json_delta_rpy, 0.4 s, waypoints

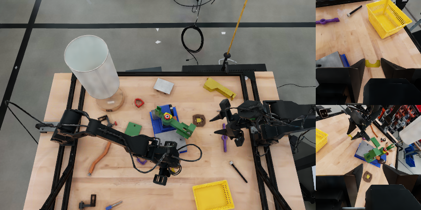R 4 -199 213, 1 75 -66, 77 41 49, 45. L -141 -44 71, -22 -56 -80, -95 30 5, 35. Camera -271 15 1049, 40 1 -92, 1 -100 -1

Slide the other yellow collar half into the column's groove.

{"right": {"position": {"x": -0.1, "y": -0.2, "z": -0.1}, "rotation": {"roll": -0.1, "pitch": 0.0, "yaw": 0.1}, "grip": 0.56}, "left": {"position": {"x": 67.2, "y": 18.1, "z": 34.5}, "rotation": {"roll": 3.4, "pitch": -3.1, "yaw": 28.9}, "grip": 0.00}}
